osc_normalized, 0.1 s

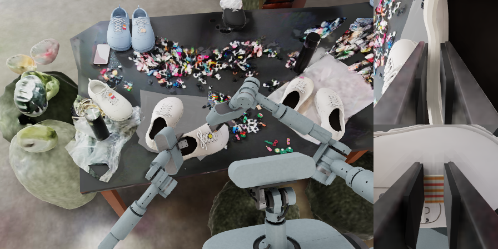R 594 -16 163, 8 31 -95, 32 -91 -27, 14. L 583 125 142, 69 -38 -62, -72 -19 -67, 8. Camera 4 190 1244, 50 -8 -86, -16 -99 0

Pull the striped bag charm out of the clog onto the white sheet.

[0.001, -0.001, -0.007, -0.002, 0.004, 0.002, 1.00, 0.000, 0.000, 0.000, 0.000, 0.000, 0.000, 1.00]
